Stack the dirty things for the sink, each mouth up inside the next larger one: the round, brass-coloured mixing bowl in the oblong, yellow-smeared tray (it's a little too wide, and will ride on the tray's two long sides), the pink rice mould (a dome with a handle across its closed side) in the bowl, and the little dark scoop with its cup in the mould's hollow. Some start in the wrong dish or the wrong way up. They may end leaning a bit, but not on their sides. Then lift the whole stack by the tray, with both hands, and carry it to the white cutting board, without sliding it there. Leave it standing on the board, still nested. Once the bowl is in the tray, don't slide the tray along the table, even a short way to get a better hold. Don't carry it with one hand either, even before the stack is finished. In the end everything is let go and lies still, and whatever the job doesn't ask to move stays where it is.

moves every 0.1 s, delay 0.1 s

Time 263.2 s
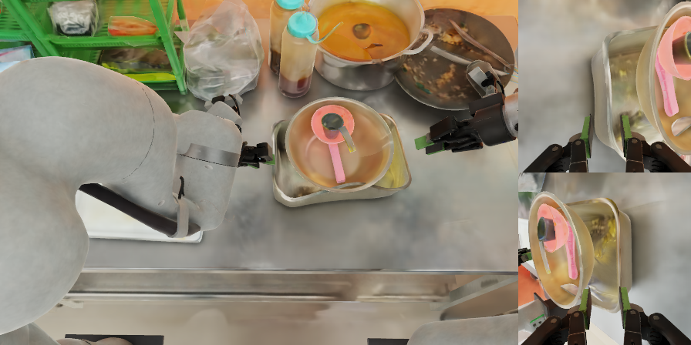C564 R575702358431572509572569504036e579569277 L494709356556579526583445489035e435569276

R503522514503501499500
R505512513504502499500
R505509512504502499500
R504509511504502499500
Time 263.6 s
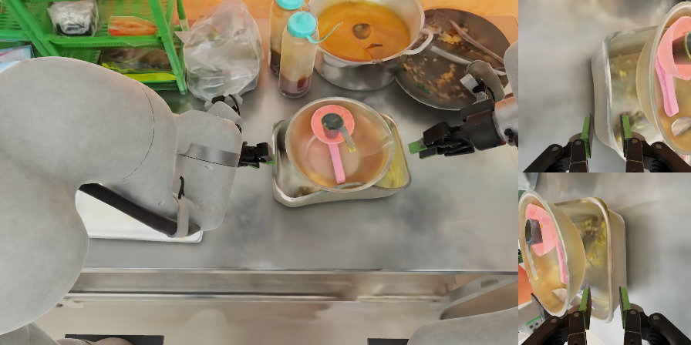C564 R575705359431572509572569504036e580571281 L494709356556579526583445489035e435569276

R504510510503502499500
R503510507
R502509504
R502506502
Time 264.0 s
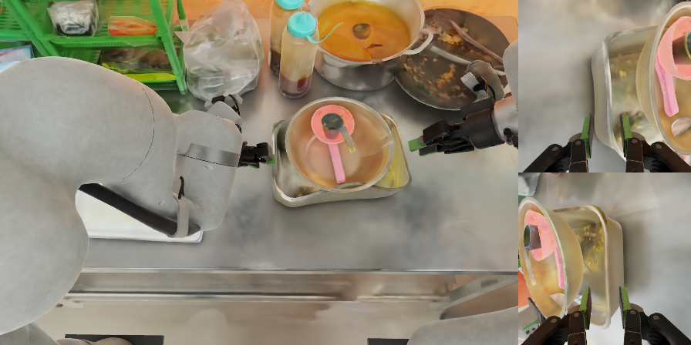C564 R575707361432572512573568505036e580572282 L494709356556579526583445489035e435569276

R502503502
R502500501
R501498501
R500497500
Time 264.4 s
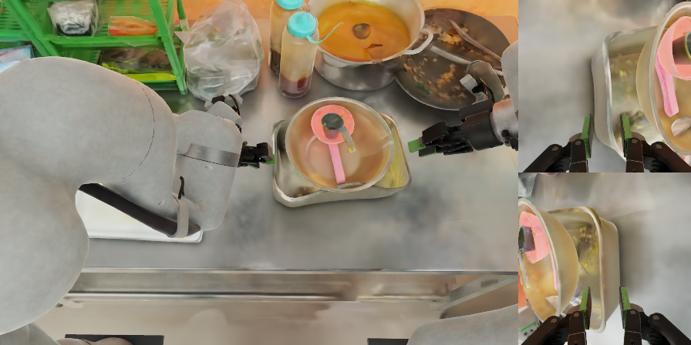C564 R576708362432572512573568505036e580573283 L494709356556579526583445489035e435569276

R499498499
R499498499
R499498498
R499498498
R499498498
R499498498
R499498498
R499498498
R499498498
R499498498
R499498498
R499498499
R495504500 L505505503
R490509501 L509511505
R490509501 L509511505
R490512501 L510515507
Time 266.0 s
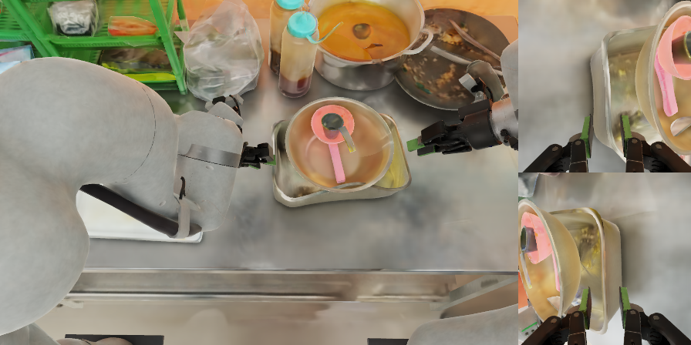C564 R574708362431571512572569505036e580573283 L495709355556578526582444489035e436570276

R491516502 L510517510
R494515503 L508515510
R494518503 L508515511
R495518503 L508515510
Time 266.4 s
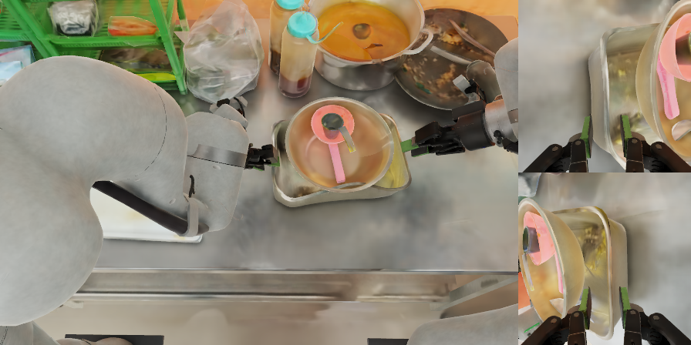C564 R572709362430571512571570505036e580573284 L497712356556579526582444491035e438571278

R494519503 L508515510
R494520503 L508515510
R494520504 L508515510
R494520504 L508515510
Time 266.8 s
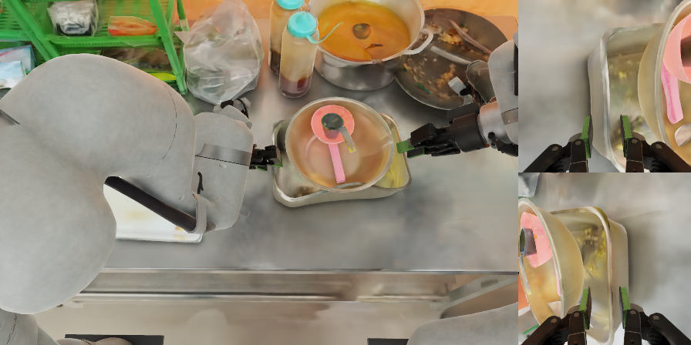C564 R570711362430571512571570505036e580573285 L499714356556579526582444491035e439572280

R496517503 L506513509
R498515503 L505510509
R499513503 L503508508
R500512503 L502507508
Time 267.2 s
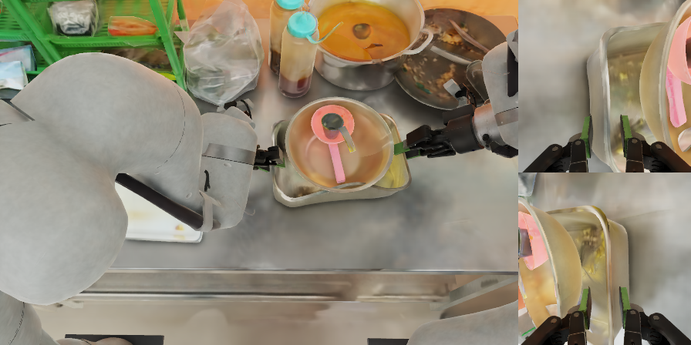C564 R569712362430571512571570505036e580574286 L500715357556579525582444491035e441574282

R500512503 L502506507
R500512503 L502506507
R500510502 L501506506
R500508501500500499464 L500505505501501500464
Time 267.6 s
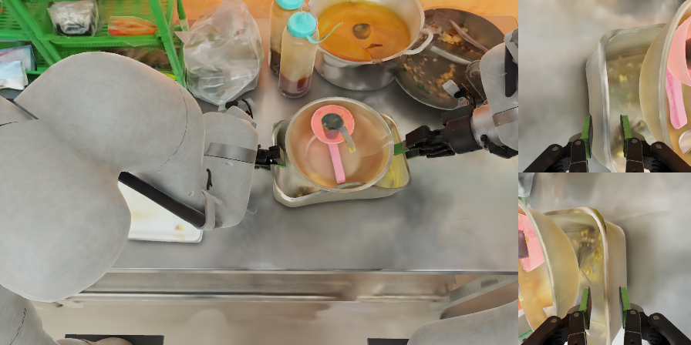C564 R569714362431572512572569505036e579575287 L500716358556578526582444489035e441574283

R501504502500500499464 L499504503500501500464
R502500502501500500466 L499501502500500500466
R501498502501500500481 L499499501500500500480
R501497502500500500483 L499499500500500499480
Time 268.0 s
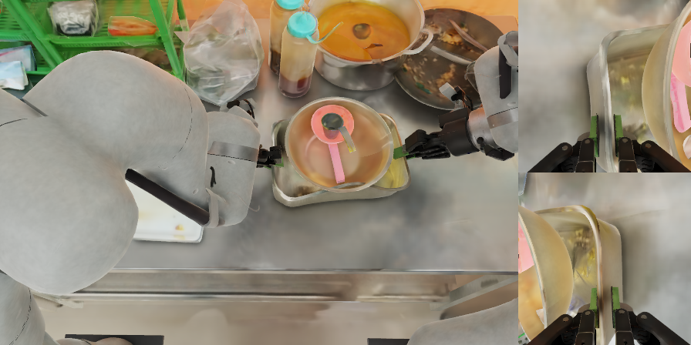C564 R569716362432572512573568505017e579575288 L500717359556579526583445488019e442575284

R501497502500500500483 L499499500500500499480
R501497502500500500483
R501497502
R501497502
R501497502
R501497502
R501497502
R501497502
R501497502
R501497502
R501497502
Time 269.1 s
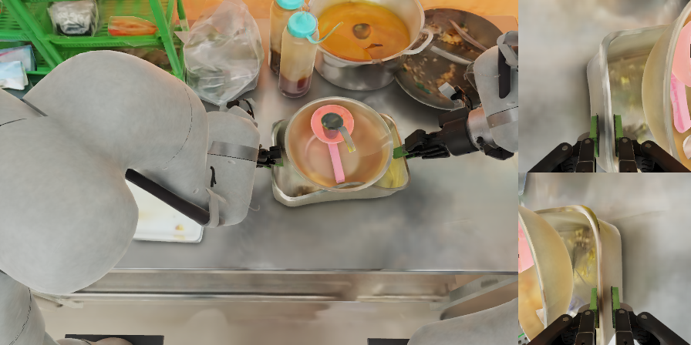C564 R568716363432573512573568505017e579575288 L500717359556578526583445489019e442575284

R501497501
R501497501
R501497501
R501497501 L500499499
R502491501 L500492498
R502484501 L500485498
R502472500 L500474498
R502461500 L500463498
R498451498 L497452497
R494445496 L492445495
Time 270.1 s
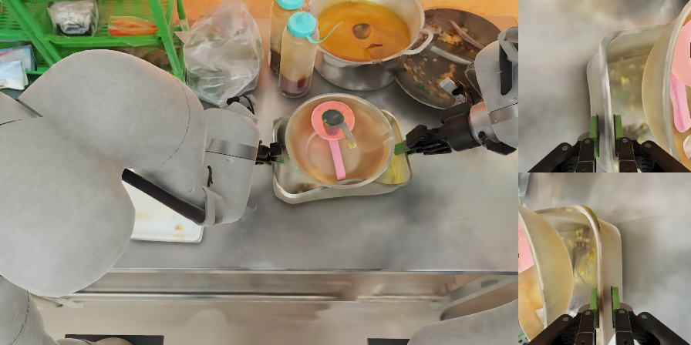C564 R569711364433573512574567505017e578573285 L501713361557578526582444488019e440573282

R482447492500501502490 L480446491
R471452488 L469450487500501501490
R459464483500502502490 L457462484
R451474481500503502490 L449473482
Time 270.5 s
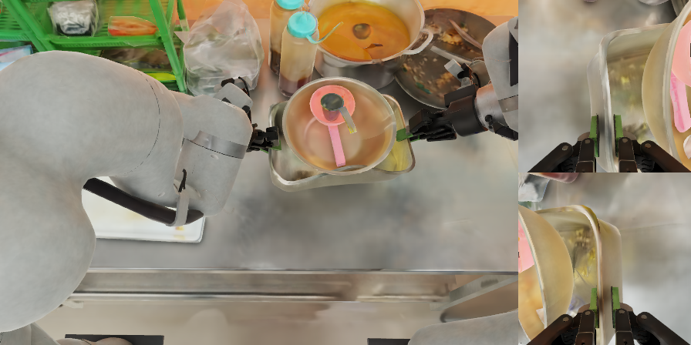C564 R564700365433573512574567506017e576569278 L496702362556578526582445487019e434569275

R455483482500503501490 L453481483499502500490
R455488483500504501490 L453485485
R455490485501505501490 L453486487
R457490487501505501490 L455486489500502499490
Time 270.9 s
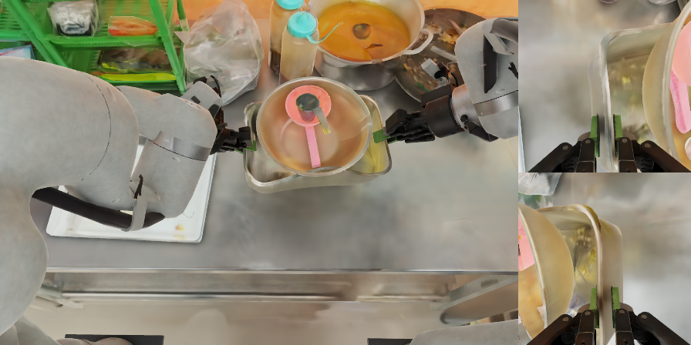C564 R550698362432573511574568504017e572567272 L482701360556579525583445487018e428566270

R456490487501505501490 L454485489501503499490
R455489487501505501490 L453484488501503499490
R458488487502505501490 L456483488501503499490
R457488487502505501490 L455483488501503499490
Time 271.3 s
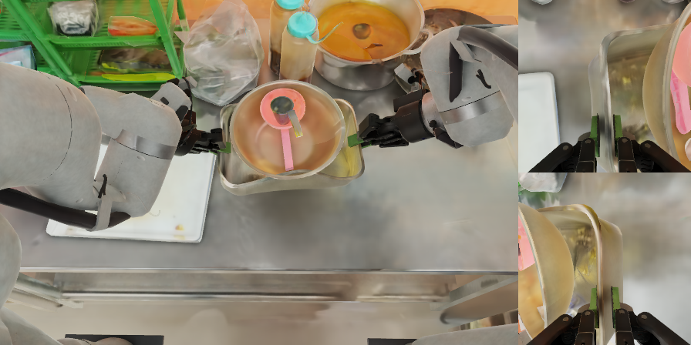C564 R536698360432573512573568503017e568566270 L468701359556579523583445486018e423565268

R456488487502505501490 L455484488501503499490
R459488487502505500490 L458484488501503499490
R459488488502505500490 L457484488501503498490
R458488488502505500490 L456485488501503498490
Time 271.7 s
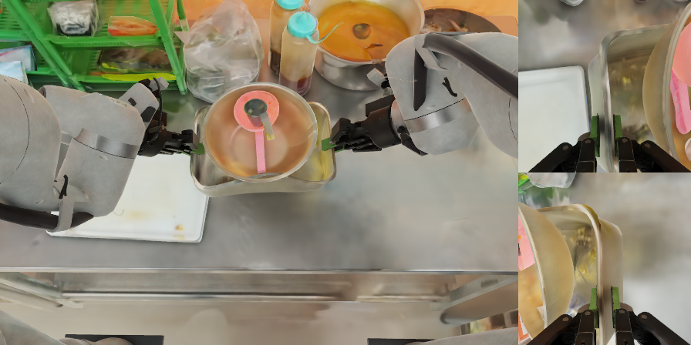C564 R523698358433573514573568501017e565565268 L454701359557579522582445485018e418564266

R461489488502505500490 L459485489501503499490
R461489488502505500490 L459485488501503499490
R460489488501505500490 L458484488501503499490
R463489489501505500490 L461485489501503499490
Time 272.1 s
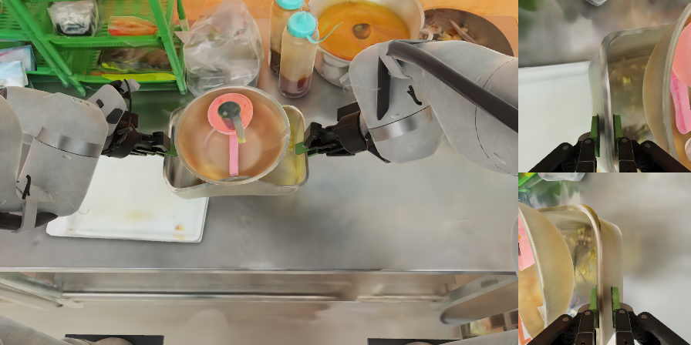C564 R509698355433573515573568500017e562565267 L441700358557579521582445483018e414564265

R462489490502505500490 L460485489501503499490
R460489492502504500490 L458485491501503499490
R462489494502504501490 L460484492
R460490496502504501490 L458485494
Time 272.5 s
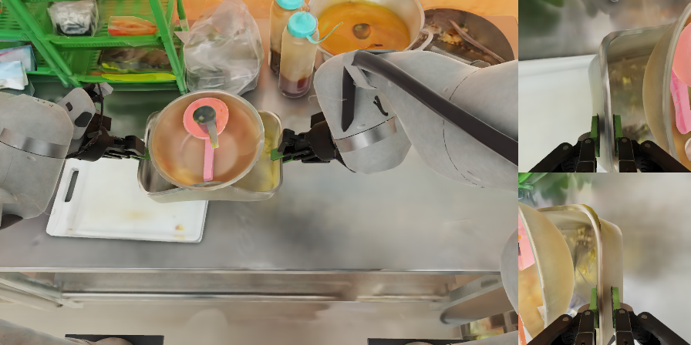C564 R496697352433573516574568499017e558565266 L428700355558579520581445482018e411563264

R458491497502505501490 L456485496501502499490
R460494499501505500490 L458486497501503500490
R457496499501505500490 L455487498
R456497499500505500490 L454489498
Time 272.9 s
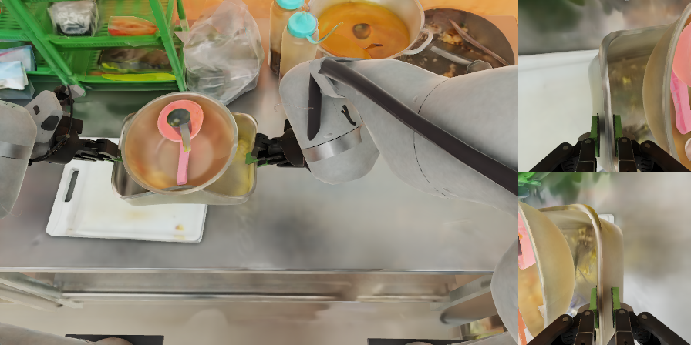C564 R483695349433572518573568499017e555566266 L415699354559578520581445480018e408564264

R459499500500505500490 L457491499500503500490
R458501499499505500490 L456493500499504500490
R456502499499506500490 L454494500499504500490
R459503499499506500490 L457494501499504500490
